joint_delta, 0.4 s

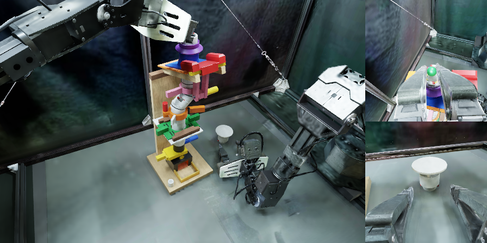R joints 0 42 33 102 -89 -14, 209 -185 30, 98 -17 -8, -17 -98 0, 53. L joints 24 1 -13 2 33 -2, 233 -35 429, 38 -85 -37, -91 -41 0, 12. Camera -225 189 633, 67 -32 -67, -42 -91 1

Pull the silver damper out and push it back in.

R500500500500500500501 L500500501498501500519
